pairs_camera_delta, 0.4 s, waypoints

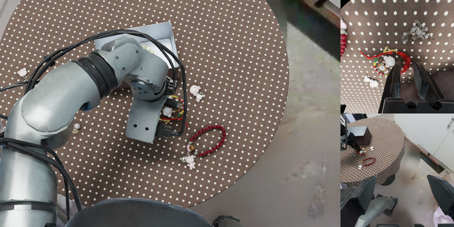R 288 124 511, -23 -63 74, 97 -18 15, 82. L -31 -19 734, 0 25 97, -96 -27 7, 18. Camera 718, 0 -25 -97

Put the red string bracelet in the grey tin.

R: position x=+0 y=+0 z=+0 | L: position x=-1 y=+0 z=+0 rotation rx=-0.3 ry=+0.0 rz=+0.1 grip=-18
